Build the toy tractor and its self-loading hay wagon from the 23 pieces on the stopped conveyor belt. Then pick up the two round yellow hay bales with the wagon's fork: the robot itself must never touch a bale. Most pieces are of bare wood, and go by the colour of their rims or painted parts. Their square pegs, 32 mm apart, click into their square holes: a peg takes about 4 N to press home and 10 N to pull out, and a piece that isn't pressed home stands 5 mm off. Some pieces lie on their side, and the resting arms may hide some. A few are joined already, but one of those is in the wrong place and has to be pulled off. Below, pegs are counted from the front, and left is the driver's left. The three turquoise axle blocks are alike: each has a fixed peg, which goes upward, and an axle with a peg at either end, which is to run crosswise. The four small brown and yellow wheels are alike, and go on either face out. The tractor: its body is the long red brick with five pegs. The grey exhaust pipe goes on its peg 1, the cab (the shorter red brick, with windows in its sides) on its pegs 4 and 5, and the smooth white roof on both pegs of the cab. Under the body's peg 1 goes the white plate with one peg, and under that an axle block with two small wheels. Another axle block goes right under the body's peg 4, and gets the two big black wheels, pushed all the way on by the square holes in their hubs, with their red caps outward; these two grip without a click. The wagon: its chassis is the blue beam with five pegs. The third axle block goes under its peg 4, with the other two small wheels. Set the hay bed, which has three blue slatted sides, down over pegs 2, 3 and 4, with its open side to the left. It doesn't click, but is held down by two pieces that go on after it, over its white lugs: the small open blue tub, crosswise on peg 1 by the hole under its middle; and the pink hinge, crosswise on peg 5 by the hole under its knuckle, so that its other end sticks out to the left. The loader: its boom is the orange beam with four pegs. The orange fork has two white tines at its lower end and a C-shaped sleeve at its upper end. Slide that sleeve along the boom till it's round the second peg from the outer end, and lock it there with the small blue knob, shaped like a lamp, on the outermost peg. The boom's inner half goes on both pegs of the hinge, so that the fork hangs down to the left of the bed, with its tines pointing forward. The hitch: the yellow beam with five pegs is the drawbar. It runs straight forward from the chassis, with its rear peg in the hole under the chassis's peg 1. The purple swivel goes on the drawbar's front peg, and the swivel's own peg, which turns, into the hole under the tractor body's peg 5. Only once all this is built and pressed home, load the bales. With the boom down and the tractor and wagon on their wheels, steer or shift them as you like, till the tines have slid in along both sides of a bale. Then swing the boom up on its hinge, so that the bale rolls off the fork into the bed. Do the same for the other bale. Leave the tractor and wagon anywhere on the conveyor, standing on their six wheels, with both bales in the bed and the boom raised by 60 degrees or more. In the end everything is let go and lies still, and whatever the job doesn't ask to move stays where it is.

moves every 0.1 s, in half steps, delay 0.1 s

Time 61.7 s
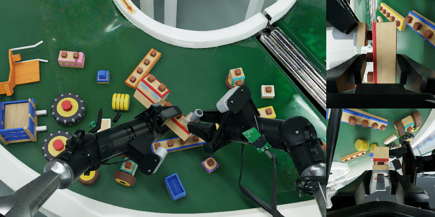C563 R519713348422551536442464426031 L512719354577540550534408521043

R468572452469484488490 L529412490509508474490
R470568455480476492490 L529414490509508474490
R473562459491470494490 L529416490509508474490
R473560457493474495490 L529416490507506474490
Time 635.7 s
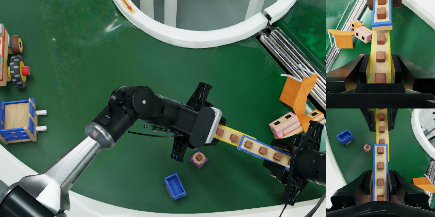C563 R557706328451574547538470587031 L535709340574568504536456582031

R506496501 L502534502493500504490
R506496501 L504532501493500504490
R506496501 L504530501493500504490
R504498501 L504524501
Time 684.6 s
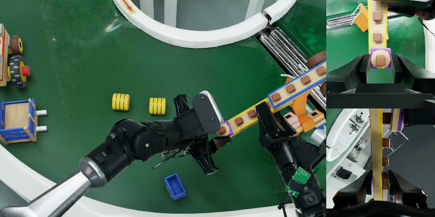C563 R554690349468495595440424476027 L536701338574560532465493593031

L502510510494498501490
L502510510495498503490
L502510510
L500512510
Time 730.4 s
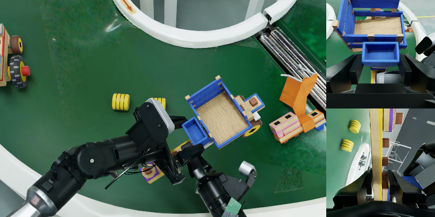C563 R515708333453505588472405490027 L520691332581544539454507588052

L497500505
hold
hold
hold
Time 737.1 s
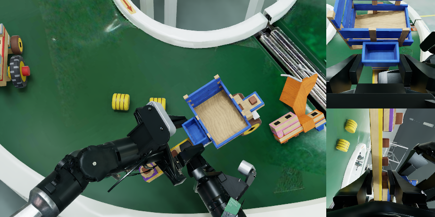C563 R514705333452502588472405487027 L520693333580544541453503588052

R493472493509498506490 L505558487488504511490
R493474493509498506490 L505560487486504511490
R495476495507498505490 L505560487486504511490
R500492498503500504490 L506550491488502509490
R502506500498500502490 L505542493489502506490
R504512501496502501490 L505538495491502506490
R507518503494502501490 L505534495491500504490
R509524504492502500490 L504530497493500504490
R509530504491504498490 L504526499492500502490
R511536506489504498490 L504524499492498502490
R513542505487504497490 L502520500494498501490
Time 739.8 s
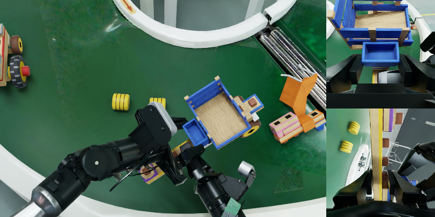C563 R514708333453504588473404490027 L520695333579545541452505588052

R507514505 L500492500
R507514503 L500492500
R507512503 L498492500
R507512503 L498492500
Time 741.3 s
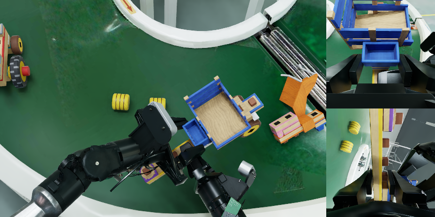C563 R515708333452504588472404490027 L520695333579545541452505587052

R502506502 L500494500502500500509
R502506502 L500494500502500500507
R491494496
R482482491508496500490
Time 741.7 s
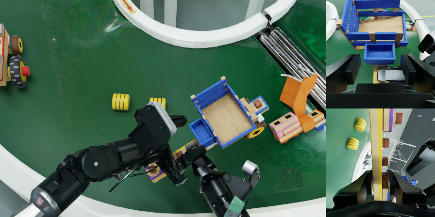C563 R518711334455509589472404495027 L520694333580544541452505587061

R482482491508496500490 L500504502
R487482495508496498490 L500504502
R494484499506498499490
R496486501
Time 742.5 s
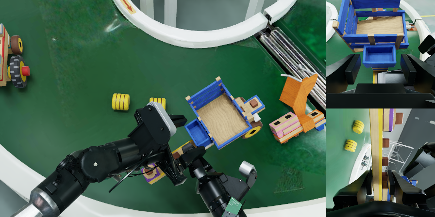C563 R516710334454507588471405493027 L519693332580544541452504588061

R514488509496504509490 L453444459509502492500
R533480520488510519490 L457422448520504488500
R552476532479516527490 L459404441532504485500
R569474539469522537490 L461412459545500493500
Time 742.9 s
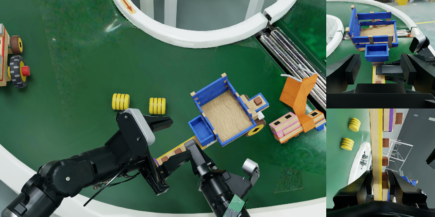C563 R518706335456506589476403494027 L512680325582535545453498588061

R581474545464528542490 L465426481553494499500
R590476543461530547490 L478464531556482513500
R592478542459530549490 L487496568558474523500
R591480534458528552490 L503524595556472531500
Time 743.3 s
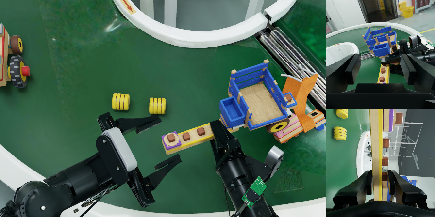C563 R531700343469512594499401513027 L507666322582519554452471583061

R588482531458526554490 L518544607554470536500
R578484523456520556490 L534558605555474540500
R569486518457518558490 L543560599558478541500
R551484510457510560490 L557558580561486540500
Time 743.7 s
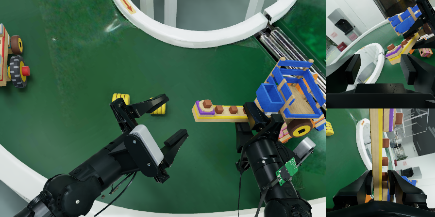C563 R546694349479523595532410529027 L511673336571516569452440564061

R538480504460506561490 L568556562565492538500
R516474499462496565490 L579552535566502533500
R501468496465490568490 L583548516569508529500
R476456491469480570490 L582538491568514523500
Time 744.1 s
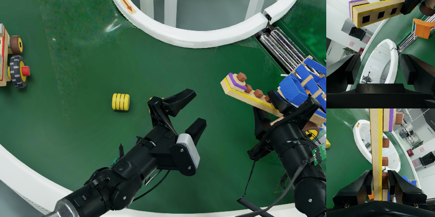C563 R554687351477532592561432539027 L523687346567512573469415542061

R456448485474472571490 L580530471564518515500
R440444478478466570490 L567514458557520509500
R430446476478462572490 L555504452549520502500
R423450473481460567490 L536488458538516498500
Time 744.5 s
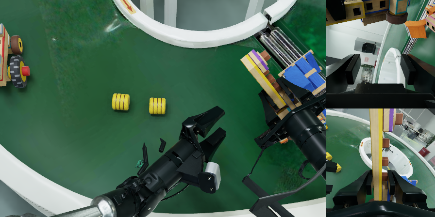C563 R553674351462528588577457547027 L536699343573503568486403520061

R423452471483460565490 L523478465531514494500
R426460468485462558490 L509468476523510491500
R430464467485462554490 L502464481516506490500
R439476470488466541490 L499464486514504489500
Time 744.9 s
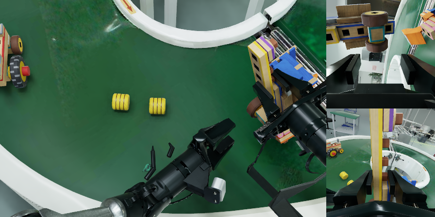C563 R548666351449519584581478555027 L541701339577498564489401510061

R447486472488470531490 L498464488512504489500
R452492473489474525490 L496464489512504489500
R454494473490474522490 L496464489512504489500
R454496473490474522490 L496468491510502490500
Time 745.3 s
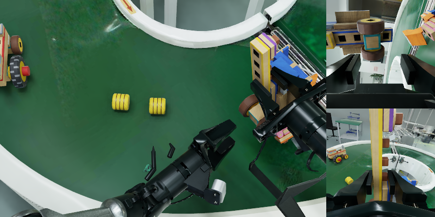C563 R547665351446516582581484557027 L541701338578497563489401508061

R454496473490474520490 L497472495506502491500
R457496472491476518490 L497480496503500493500
R462496473493478514490 L498490498
R468496476496482509490
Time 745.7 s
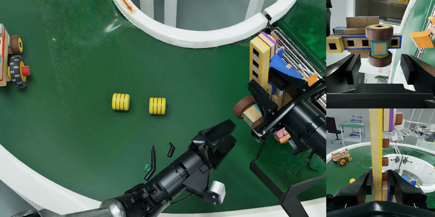C563 R545664350442515580580490559027 L541697338578491562485401505061

R474498481497486507490
R481500486498490502490
R488500490500492502490
R493502495
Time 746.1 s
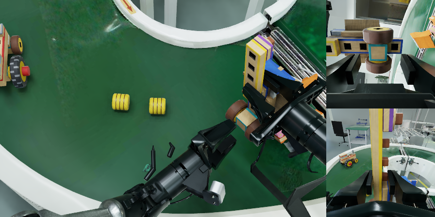C563 R542664348437514577577494564027 L541697338578491562485401505061

R495502497
hold
R502504502
R502504502
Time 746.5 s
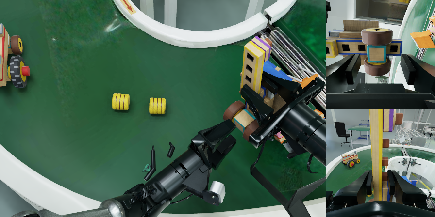C563 R541663347436513576576494565027 L541697338578491562485401505061

R500504502
hold
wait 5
L507490503500498502500
L515480503499494506500
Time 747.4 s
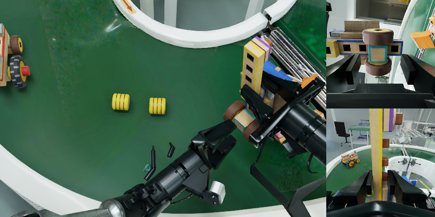C563 R541664347436513576576494565027 L541697337578491562485401505061

L522478516501494506500
L526480527501496504500
L523486532
L523496532500498502500
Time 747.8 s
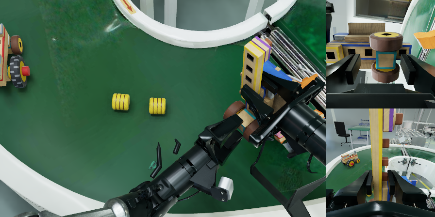C563 R541664347436513576576494565027 L544693339577491564485401504061

L519510525499498504500
L517518515499500506500
L510516510499500506500
L506510507
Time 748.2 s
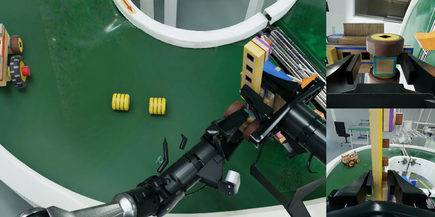C563 R541664347436513576576494565027 L547694342576492564486401505061

L506504507
L503500505
L503500505501500504460
L503500505501500504460
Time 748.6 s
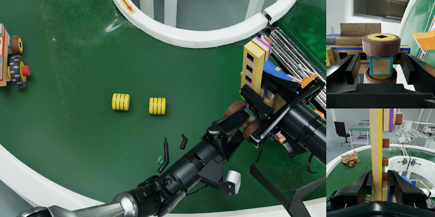C563 R541664347436513576576494565027 L547695342576493564486401506054

L503500505500498502460
L501498504502498500470
L501498504502500500470
L500498502500500500470
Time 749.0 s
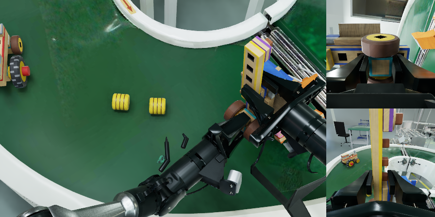C563 R542664348436513576576493565027 L548695342576494564488401505031

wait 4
R500500498498500500522
R500500498498500500522
R498500498498500500517
L498484498
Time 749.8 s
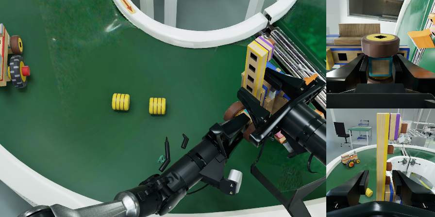C563 R541663347436513576576494565046 L548698343577498564491401507031

L497474496507500493490
L497474496507500493490
L497476496505500493490
L497480496503500495490
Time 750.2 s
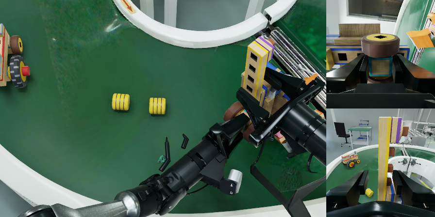C563 R541663347436513576576494565047 L548698343576497564490401507031

L497486496
R517500482 L500492498
R534496464
R552506465500504492500 L500500500497500496490
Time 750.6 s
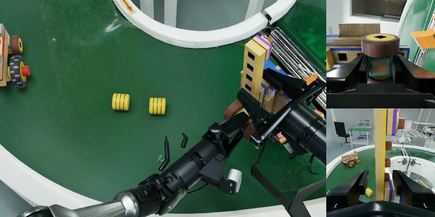C563 R542662346436513576576494565047 L548696343576495565488401506031

R560518475498506482500 L500502500493500493490
R573534497501510465500 L498500500482502483490
R584542513505514454500 L498500502474504475490
R591544526511514443500 L497500505464506465490
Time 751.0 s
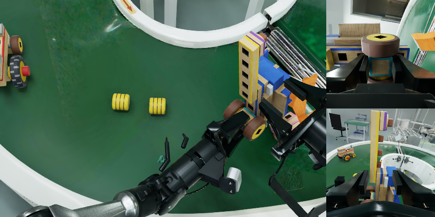C563 R552663342440519578576483562047 L547695343576493565482402511031

R594540532516512438500 L497502505459508459490
R596544537519508433500 L495504505455510458490
R594552542516506431500 L495508505453510459490
R593562544516502429496 L497512505452510457490
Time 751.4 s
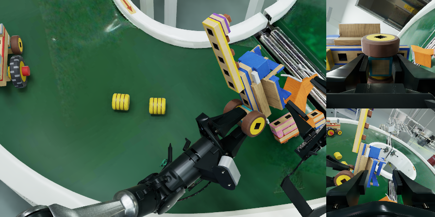C563 R566668344452530582567452557047 L547693343576490564460415534031

R591566547516498429500 L497512505452510457490
R589576547514496430500 L497510505452512457490
R585584546514492428500 L497512505453514459490
R581596545512490428500 L499514504453514459490
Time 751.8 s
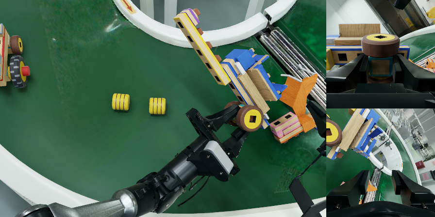C563 R578678350460539583541427555044 L546691344575486564441442556031

R580606543509488427500 L500514502453514459490
R573628536504484430500 L500514502453514461490
R567646529500482431500 L500514502453514461490
R557660517496480433500 L500514502458514464490
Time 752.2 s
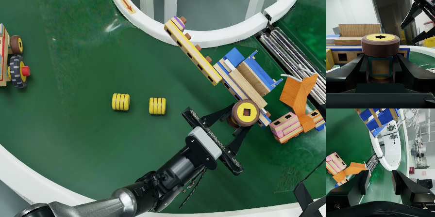C563 R587695355466549581505415553044 L545691344575483564434478572031

R546664507493478438500 L502514502460514465490
R534650497491480449500 L502514502468512472490
R524636489491480457500 L502514502471510477490
R515614485491484465500 L504514501481508486490
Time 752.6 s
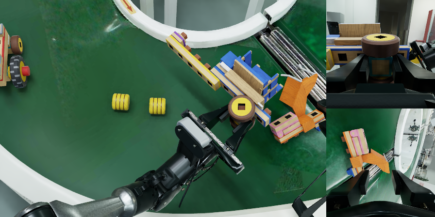C563 R592720356471561574472421555044 L545690345575480563438511578031

R510598480490484471500 L504516501486506493490
R507566484494490479500 L504516501494504499490
R505542487495494487500 L504516501
R504524491498496490500 L504516501502500508490
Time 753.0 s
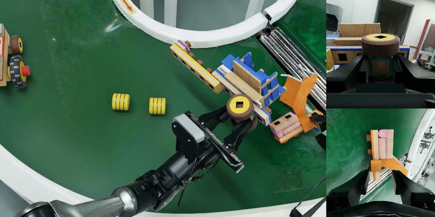C563 R593733354474567570459427555044 L545689345575480563442524578031

R502516491497498495500 L502516502504500507490
R502516491 L502516502504500507490
R500516492 L502516502504500507490
R502516491 L502512500503498505490
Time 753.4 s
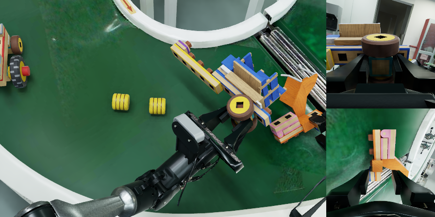C563 R594734354474567570457428554044 L545690345576480562442523578031

R502514491 L500508500
R502512491
R501508494
R502506498
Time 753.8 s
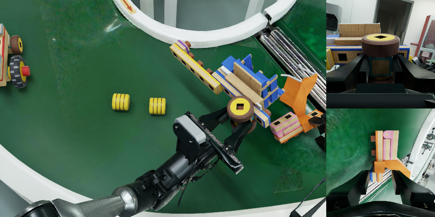C563 R594735353475568569457429555044 L545692345576482562441520578031

hold
hold
hold
hold
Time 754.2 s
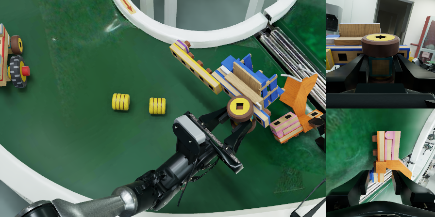C563 R594736353475569568456429555044 L545691345576481563441521578031

hold
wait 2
R492508512502498498500
R485516526
R482522532
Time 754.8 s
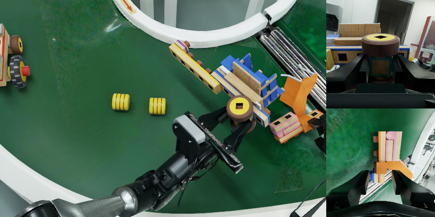C563 R593737353475569568455430555044 L545692345576481563441521578031

R487518537
R489512535
R494506532
R500512520
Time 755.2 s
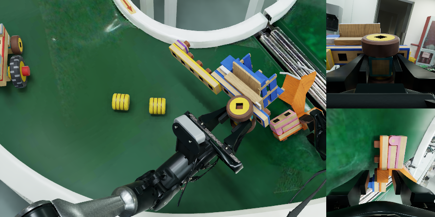C563 R591741358475569568454430555044 L545692345576481563441521578031

R505516513498504500500
R506516507
R505514503
R504514501496502501460
